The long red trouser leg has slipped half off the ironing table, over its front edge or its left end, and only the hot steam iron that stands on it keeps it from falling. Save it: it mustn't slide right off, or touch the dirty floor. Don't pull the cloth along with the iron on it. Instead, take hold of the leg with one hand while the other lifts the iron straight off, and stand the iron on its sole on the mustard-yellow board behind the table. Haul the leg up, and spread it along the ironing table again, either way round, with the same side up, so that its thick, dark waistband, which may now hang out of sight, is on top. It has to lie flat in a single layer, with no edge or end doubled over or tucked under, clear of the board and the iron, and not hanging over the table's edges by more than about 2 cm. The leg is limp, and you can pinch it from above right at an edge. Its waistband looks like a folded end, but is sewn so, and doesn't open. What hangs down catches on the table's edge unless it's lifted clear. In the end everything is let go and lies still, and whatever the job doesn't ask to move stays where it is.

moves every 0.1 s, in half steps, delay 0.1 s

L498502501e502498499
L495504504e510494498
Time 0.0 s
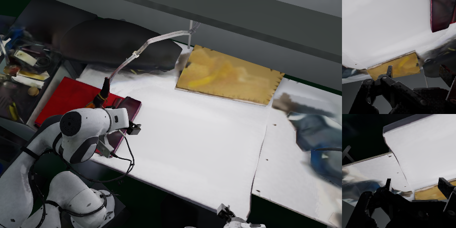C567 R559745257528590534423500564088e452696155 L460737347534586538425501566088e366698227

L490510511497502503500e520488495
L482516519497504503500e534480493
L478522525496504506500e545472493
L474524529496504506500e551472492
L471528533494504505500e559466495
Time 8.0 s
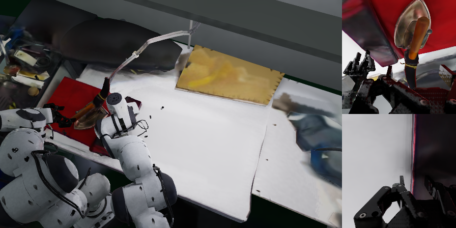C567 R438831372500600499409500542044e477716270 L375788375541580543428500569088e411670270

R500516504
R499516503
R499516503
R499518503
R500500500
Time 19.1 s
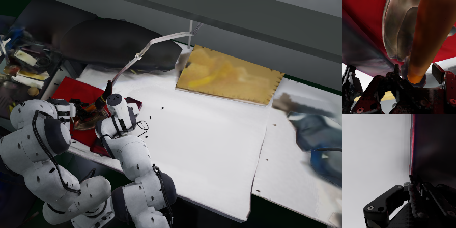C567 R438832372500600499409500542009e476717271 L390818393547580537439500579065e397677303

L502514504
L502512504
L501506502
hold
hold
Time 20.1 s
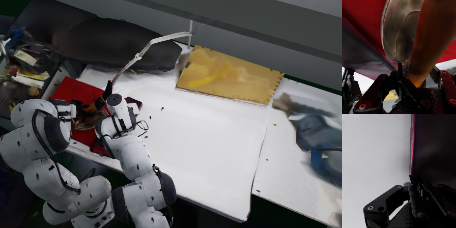C567 R438832372500600499409500542009e476717271 L389819393547580538439499579050e396678304

L504500498500500500460
L501500497500500500463
L504502494499502498470
L504502494499502498470
L504502494499502498470
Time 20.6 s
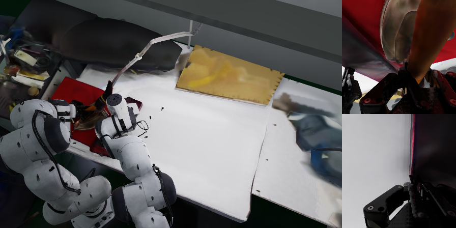C567 R438833372500600499409501542009e476717271 L389818393547580538439498579030e396678303

L502502495
L503502497
L503502497
L503502497
L503502497
L503502497
L503496497
L503490497
L503480497
L501470497
L499470503
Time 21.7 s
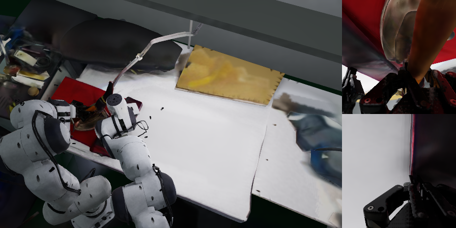C567 R438833372500600499409501542009e476717271 L390818392547580536440500580030e396677303

L496472511
L495478513
L497480512
L498482510
L500490504
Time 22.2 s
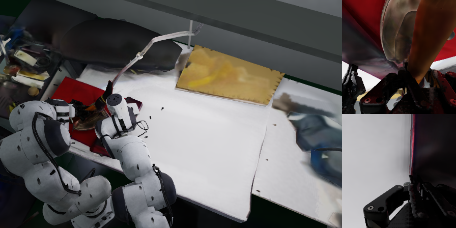C567 R438833372500600499409501542009e476717271 L390815393548580537440499580030e397676301

hold
hold
hold
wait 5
R500500500 L500470500
L500440500
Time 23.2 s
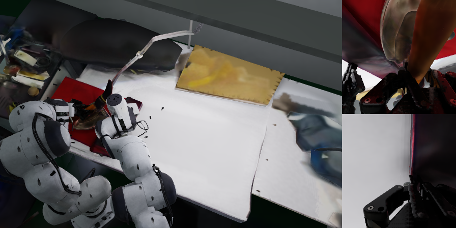C567 R438833372500600499409501542009e476717271 L390814393548580537439499579030e398676299

L499442498
R500488500 L501448497
R500478500 L501452497
R500476500 L501454502
R497450499502500510491 L503440512
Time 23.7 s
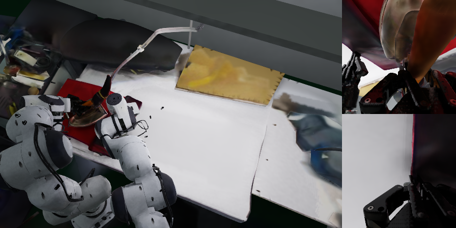C567 R438831372501600499409501542010e477715270 L390800393548580537439499580030e402672290

R497424499506500517491 L507442516
R501390497510500522491 L512428532
R502382495509500520491 L516420545
R498384495509498520491 L521432556
R498384496509498520491 L523438562498498501490
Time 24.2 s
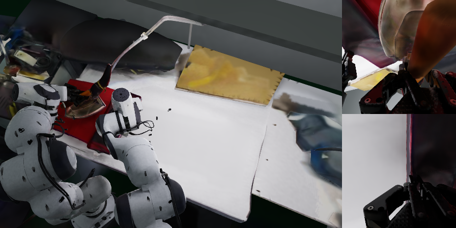C567 R438808373486599506410485542009e483702262 L392782400548580537439499580030e406671283

R498384496510500522491 L525436570
R498384496510500522491 L524432573
R498384496509498520491 L524436573
R506382493508498518491 L522436573
R508378494508498518491 L524434573
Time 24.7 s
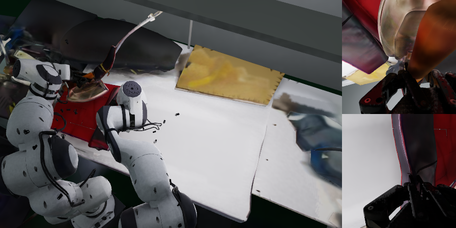C567 R438778373469594514415466540010e490689251 L399766415547580537439499579030e406671287

R504378494509498520491 L527432574
R498382496509498520491 L525434574
R498380496509498520491 L526434576499498498490
R504384494507498521491 L528440573
R509388491509498520491 L530444567
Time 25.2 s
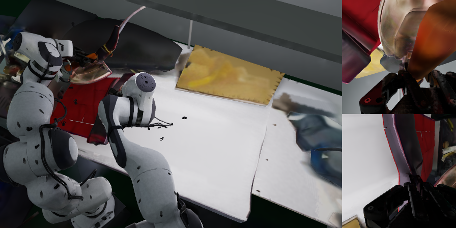C567 R439745372452585522423447536010e493681240 L406748433547580536438501579030e404673295

R523412488507498516491 L533458558
R531430482505498511491 L533468549
R528456483503498507491 L525480537
R535466480 L527486532
R548472476 L531488530
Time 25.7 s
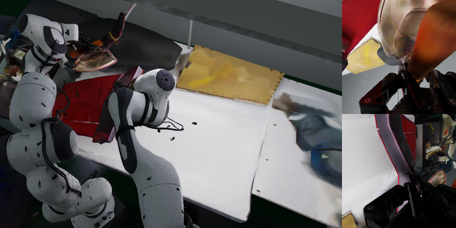C567 R447731369445580525428439533010e495677233 L412741441547581536438501579030e404676300

R555470475 L535490530
R554476474500498500491 L536494527
R551486473 L532498523502496499490
R561488470 L534500522
R541486479 L526498519
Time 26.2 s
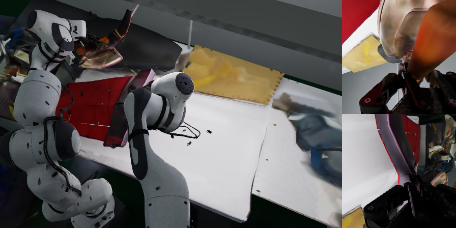C567 R462727363445580524427440534010e496675227 L420740444547581536438502578030e405676303

R537486479502498499491 L527500521
R545488478 L527502521
R567486470 L537502523
R543486478500498500491 L531498521
R537486481 L527498521
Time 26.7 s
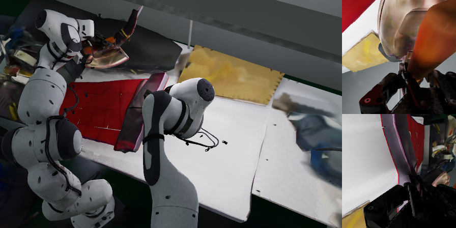C567 R476726358446580524427441533010e497673222 L427741446547581536438502578030e406677304

R547484477 L527498521
R569484469 L538502522
R543486478502498499491 L533500520
R536490482 L529498520
R546490480 L527498521
